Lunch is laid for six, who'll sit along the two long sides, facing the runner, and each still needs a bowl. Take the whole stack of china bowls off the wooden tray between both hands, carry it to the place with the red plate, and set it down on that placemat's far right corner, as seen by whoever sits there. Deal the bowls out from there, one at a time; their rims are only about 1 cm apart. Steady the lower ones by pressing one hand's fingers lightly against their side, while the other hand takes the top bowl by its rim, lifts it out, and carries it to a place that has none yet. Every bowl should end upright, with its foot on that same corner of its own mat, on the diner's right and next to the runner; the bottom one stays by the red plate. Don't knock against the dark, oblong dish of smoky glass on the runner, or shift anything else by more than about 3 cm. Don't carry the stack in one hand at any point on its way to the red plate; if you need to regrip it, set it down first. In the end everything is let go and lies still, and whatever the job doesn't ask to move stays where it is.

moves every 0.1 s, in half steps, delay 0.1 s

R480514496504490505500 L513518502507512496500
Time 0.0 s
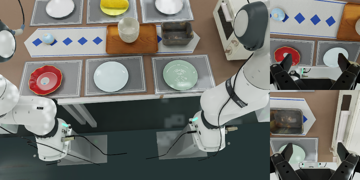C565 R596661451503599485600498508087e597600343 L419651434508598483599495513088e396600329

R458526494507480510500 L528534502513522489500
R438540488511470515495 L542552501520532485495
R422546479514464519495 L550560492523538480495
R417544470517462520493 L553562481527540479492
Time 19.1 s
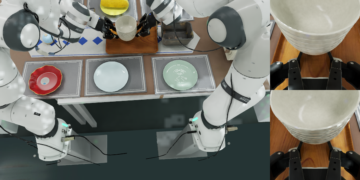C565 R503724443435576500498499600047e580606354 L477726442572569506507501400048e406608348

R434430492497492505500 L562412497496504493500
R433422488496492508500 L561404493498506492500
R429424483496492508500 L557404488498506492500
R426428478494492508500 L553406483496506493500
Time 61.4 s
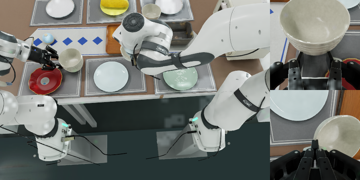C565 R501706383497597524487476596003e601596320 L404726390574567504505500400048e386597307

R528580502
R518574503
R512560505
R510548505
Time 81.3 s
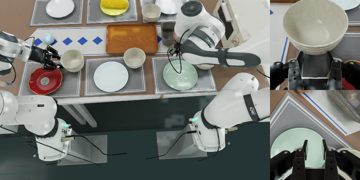C565 R552707395503598518570485570031e628604302 L405726390574567504505500400048e387597307

R397500512490468516505 Le509500503
R397500512492468515505 Le509500503
R397500512493466517500
R395500513493466517500
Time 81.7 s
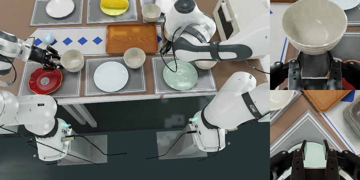C565 R538707397493599516559491580036e624601311 L405726390574567503504499400048e387597307

R397498514493466517500 L501500504
R397498514492466515500 L503500503
R395498514492466515500 L503500503
R396498516495468516500 L503500503
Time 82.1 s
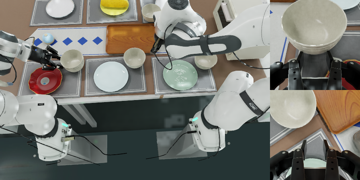C565 R521707398481598511543498590036e617598321 L405726390574567503504500400048e388597307

R394498517495468516500 L501500504
R396498516495468516500 L501500504
R396498516497466516500 L501500504
R395498519497466516505 L491488505
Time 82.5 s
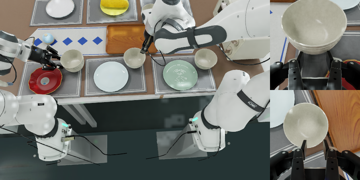C565 R506707400472596505527503596036e608597328 L405725390574567503504500400048e388597307

R395498519497466516505 L478476505500496500500
R395498519497468516505 L468466504
R395498519499468515500 L464450507499488515500
R393498519499468515500 L466438507496480527500
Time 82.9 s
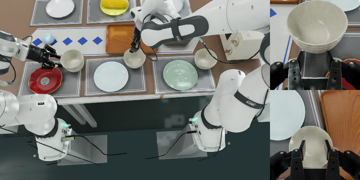C565 R494707401464593499513506599041e598597332 L402722392574567506507500400048e389598304

R393498519499468517500 L477432507493472538493
R393498521499468517500 L488434508496468545493
R393498519499466515500 L494442502496466547489
R392496518497466516500 L497452497496464547500
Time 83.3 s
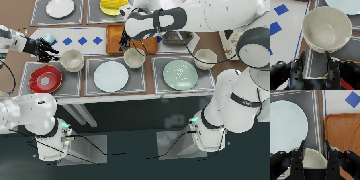C565 R479707404457590493497506600041e585599334 L401712396561578512520499402040e395600290

R392496516497466516500 L499462492498462547493
R390496516497466516500 L501468489498462547500
R390496516495466516505 L511476482499462549500
R390496516495464518505 L520482477499462549500
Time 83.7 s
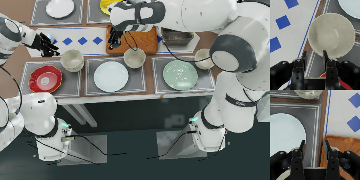C565 R465706405453587485480506598041e570603335 L404706396541589518537502407033e404606274

R388500517493464519505 L533492466499464549500
R387502515494464521500 L542500459500464546500e565590393
R389514508494464521500 L546504454502464546500e556592398
R392526503495464523500 L549506451502466546500
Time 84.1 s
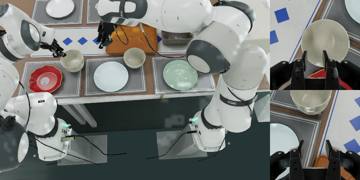C565 R449708407450583475461504592046e556611339 L415706391515597520553509416033e414617261

R403544493495466523500 L553504449503466541500
R415556485492468521500 L558500450502468539500
R439542488493476517500 L539494464503478528500
R451536486493480517500 L535496472504482526500
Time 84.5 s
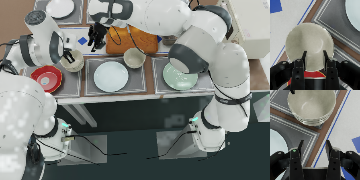C565 R440718405450581468449503586046e548619344 L423708384495598519562518424033e420625254

R457526484493482517500 L529498478503486522500
R460520481493484519500 L529502480502486520500
R464512484493486517500 L526498483502490518500
R466508486492490515500 L517500488502494514500
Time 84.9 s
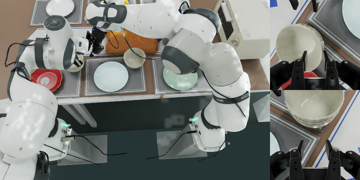C565 R437724404450579464443501582046e544623346 L427711382487597518566522428033e422628252

R466502486492494515500 L508502493503496510500e505514490
R466498486494494513500 L503504495502498508500e504512492
R467496488494496513500 L501504497504498505500
R467496489494496513500 L502506499
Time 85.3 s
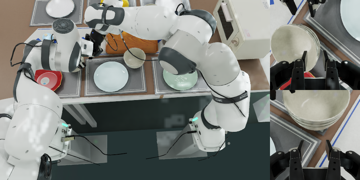C565 R435726402450579463441502581046e543625346 L428713381483597518565524428033e423629251

R467496489494496513500 L503508501
R468498491494496513500 L503510501
R470494493494496513500 L503508503
R475490495495498512500 L504504505
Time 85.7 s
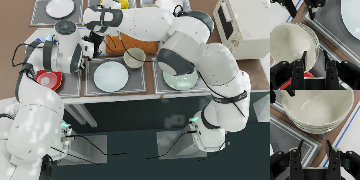C565 R433728400451578462440502580046e541626347 L427714380482597517565525429033e423629251

R479486498495498512500 L506500506
R479484498495498512500 L506498506
R479484498495498512500 L507498508
R480484498495498512500 L506500505
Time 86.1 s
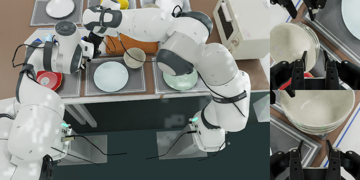C565 R432728400450578462440501580046e541627347 L427714381482597518566525429033e423629251

R485488500495500510500 L504500501
R492492501496500508500 L504500499
R496496499 L503500497
L503500497
